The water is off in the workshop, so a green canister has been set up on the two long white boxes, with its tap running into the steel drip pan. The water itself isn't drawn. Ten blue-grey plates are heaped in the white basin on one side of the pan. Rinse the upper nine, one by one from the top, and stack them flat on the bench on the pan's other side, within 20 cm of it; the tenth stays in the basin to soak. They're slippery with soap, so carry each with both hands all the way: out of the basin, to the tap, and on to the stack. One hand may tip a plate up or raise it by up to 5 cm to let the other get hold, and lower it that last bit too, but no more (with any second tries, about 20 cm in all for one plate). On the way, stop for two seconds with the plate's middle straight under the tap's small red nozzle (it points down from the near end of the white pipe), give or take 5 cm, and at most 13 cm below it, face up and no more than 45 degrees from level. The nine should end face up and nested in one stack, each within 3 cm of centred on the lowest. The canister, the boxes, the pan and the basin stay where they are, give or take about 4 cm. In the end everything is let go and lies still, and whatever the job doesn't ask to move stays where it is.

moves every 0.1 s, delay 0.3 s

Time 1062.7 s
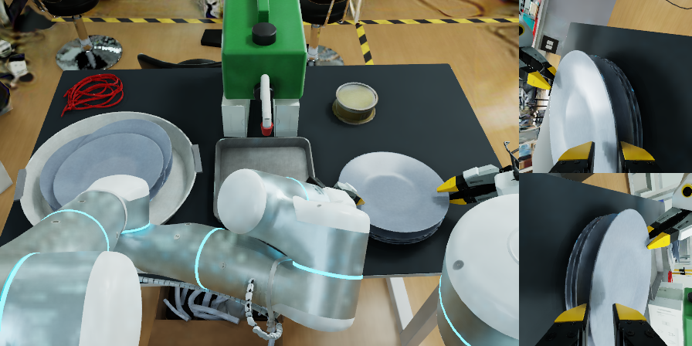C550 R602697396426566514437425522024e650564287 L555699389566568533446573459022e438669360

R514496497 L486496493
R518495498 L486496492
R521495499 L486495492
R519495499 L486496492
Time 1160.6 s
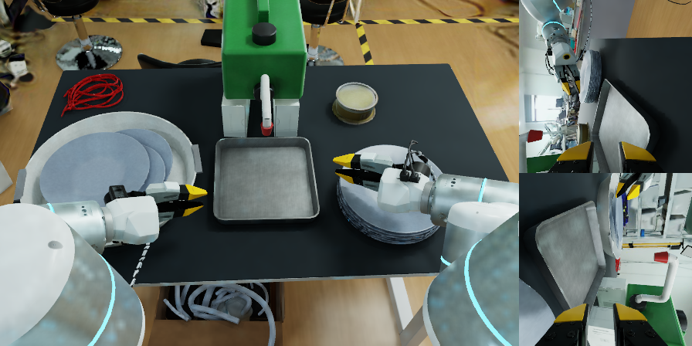C550 R541684406416532545473405516025e654616280 L470685385584537540470593478024e360611261

R485499499501502502500 L479500504501500501500
R486499499501503501500 L479500504
R485498499501503501500 L478500504
R484498498501502502500 L478500504
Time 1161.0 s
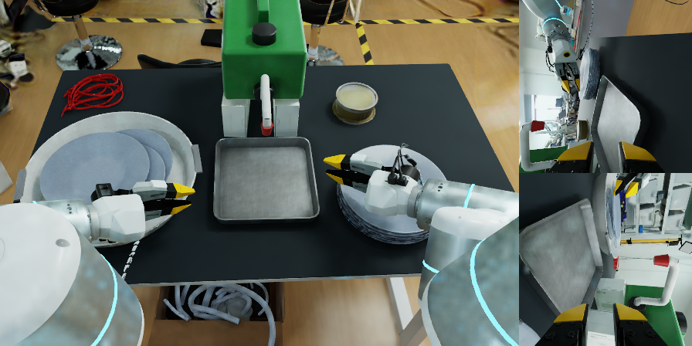C550 R537684406418530548474405516025e653623281 L465685386584537540470593478024e360608258

R485499499501502502500 L480500504500499501500
R487499499500503502500 L479500504501500502500
R485498499501503502500 L480500503
R485498499501503501500 L479500504
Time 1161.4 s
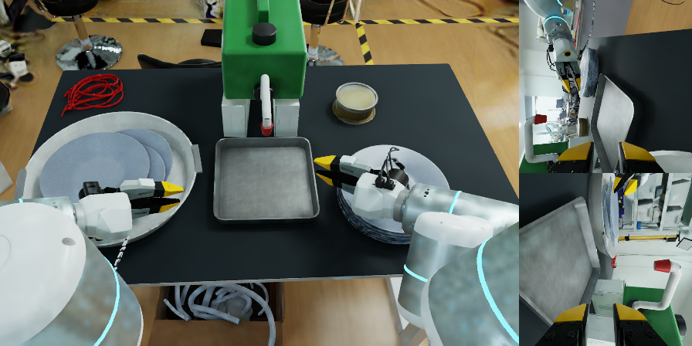C550 R531684405419529552477404516025e650633282 L458685387584537540470593479024e361604255

R486499498500503501500 L479500503
R485498499501502502500 L479500503
R485498499501503502500 L479500503500500501500
R487500499501503501500 L480500504
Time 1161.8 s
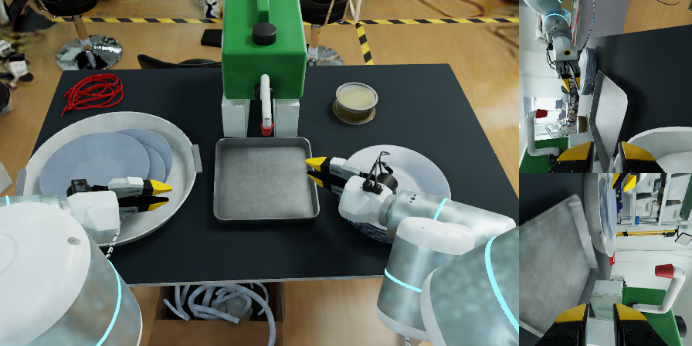C550 R526684405421527555479404517025e645643282 L452685387584537539468593480024e362601253

R487500499501502501500 L479500504
R488500500500503501500 L479500503
R488501500500503501500 L479500503501500501500
R486500499501502501500 L479500504
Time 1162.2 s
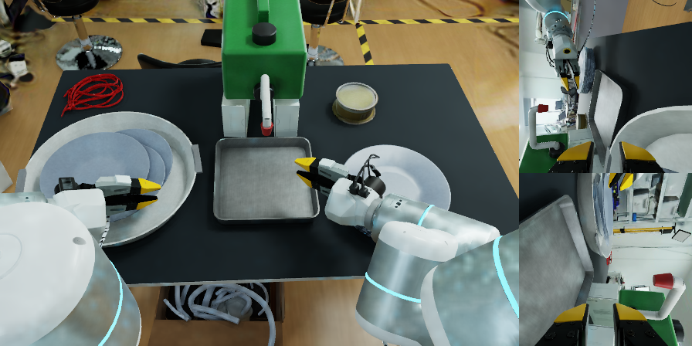C550 R520683405423525558481403516025e640653283 L446685388584537538468593480024e362598252

R487502499501503501500 L479500504
R487502499501503501500 L479500503
R487502499e483519502 L479500503
R489502500500502500500e487514505 L479500503501500501500
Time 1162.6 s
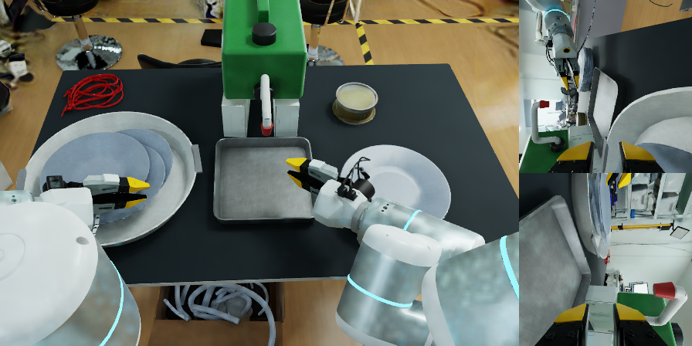C550 R515683404424523561483403515025e634661284 L440685389585537538468593481024e362597251

R488500500 L480500503
R486503499500501500500 L479500504
R487503499 L479500503
R487501499500502501500 L479499503
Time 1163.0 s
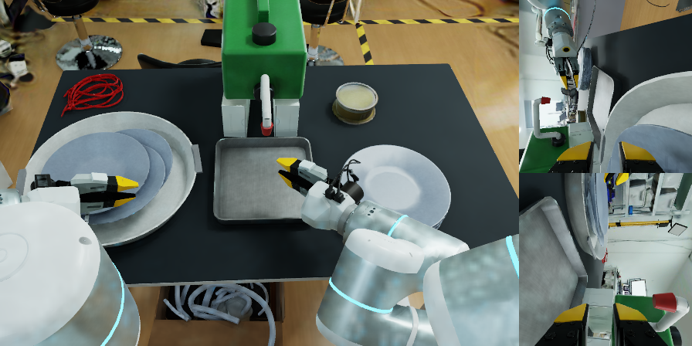C550 R510682404426521564484402515025e627669285 L435685390585537538467593483024e363595251

R488501500 L480500503
R487501499 L480500503
R488501500501501500500 L480500503
R487501499 L480499503501500501500
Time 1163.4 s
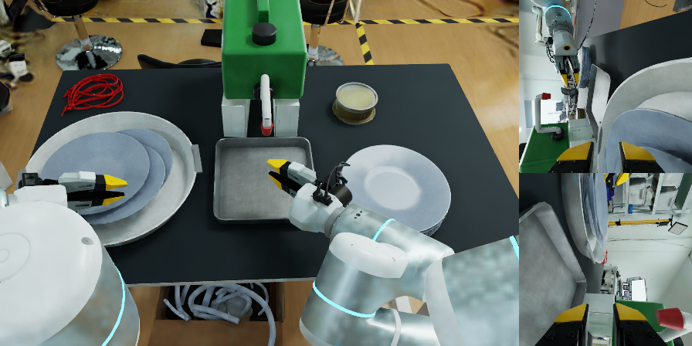C550 R506683404427521565485402515025e622674287 L429685390585537538467593483024e363594251

R487503499 L480500503
R487502499499499499500 L480500503e499491505
R487500500e495503516 L480500503e499490506
R487499500 L482501502
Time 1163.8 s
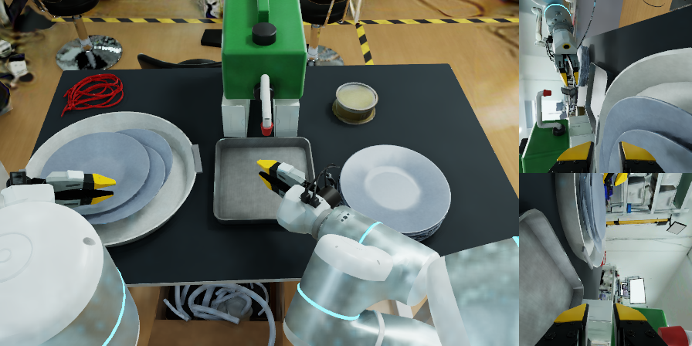C550 R500683403427520566486402514025e616679289 L422685391585537538467593484024e363593251

R486501499500499500500 L483502501
R487501499 L482501502499500501500
R488501500500499499500 L481500503
R492501500e497502510 L487499503
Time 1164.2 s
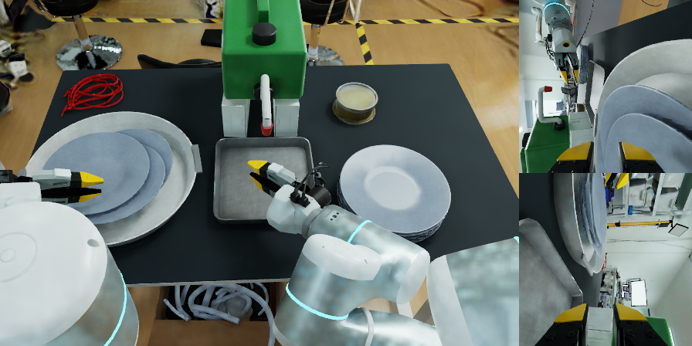C550 R494683403427521565485402515025e613681294 L416685392585537538467593484024e362591253

R491501500499497499500 L487500502500500502500
R488502499499496499500 L487499502499500503500
R486500500499496498500e499498523 L483499503499500504500
R485500499499496499500 L483499503499500503500
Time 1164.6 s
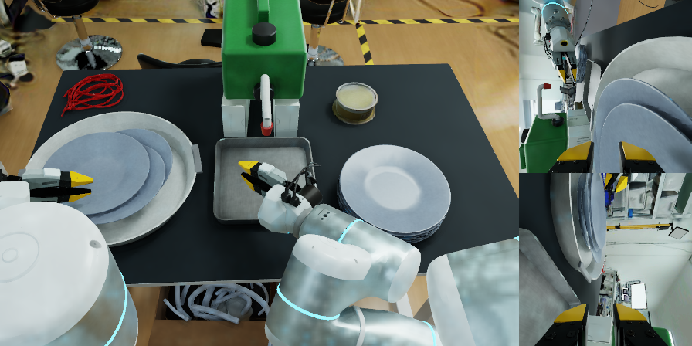C550 R490683402425521563484402515025e610682298 L411685393585538537466592483024e362590254

R483495499500496500500 L483500503499500503500
R484498499499496499500 L483500503498500503500
R484499499499496498500e499494529 L483499503498500503500
R484498500500496498500 L483499503499500503500
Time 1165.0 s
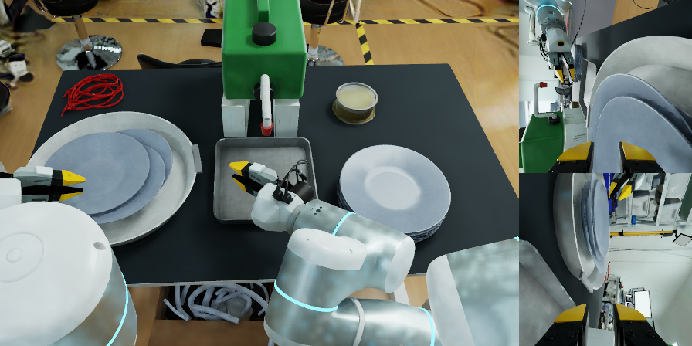C550 R485683402422524558482403515025e611681307 L406686393583542536462591483024e362587256

R490501500500497499500 L488500502
R491501500499497499500 L489500501499499504500
R489502499498496498500 L490499501498500505500
R485499500499495498500 L490499501497500506500
